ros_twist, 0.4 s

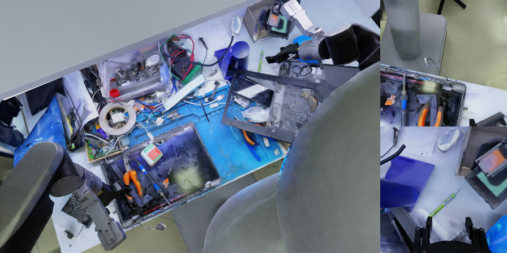R 430 -347 89, 54 7 -84, 16 -99 2, 57. L 209 313 98, -31 -7 -95, -24 97 1, 67. Camera 129 123 819, 26 -12 -96, -43 -90 0

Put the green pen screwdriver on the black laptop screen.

right_twist: {linear: {x: 0.027, y: 0.011, z: -0.030}, angular: {x: -0.01, y: 0.08, z: -0.24}}
right_gripper: {position: 0.042}
left_twist: {linear: {x: 0.000, y: 0.000, z: 0.000}, angular: {x: 0.00, y: 0.00, z: 0.00}}
left_gripper: {position: 0.068}
